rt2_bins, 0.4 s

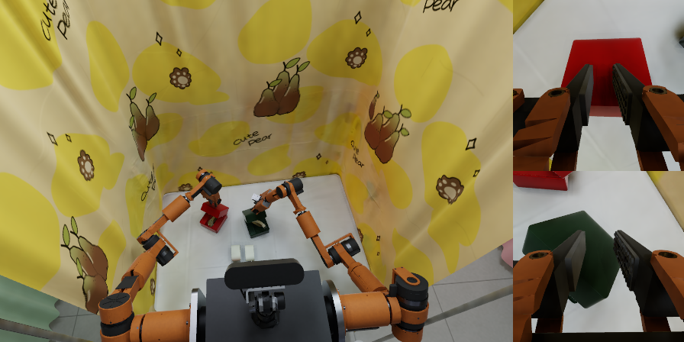R 574 0 147, 31 32 -89, 85 -52 10, 28. L 614 197 144, 16 -1 -99, -55 -83 -8, 20. Camera -137 13 1481, 57 -2 -82, -8 -100 -3

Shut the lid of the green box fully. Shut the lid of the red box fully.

0 114 124 119 128 128 128 149 115 137 119 128 128 128 189
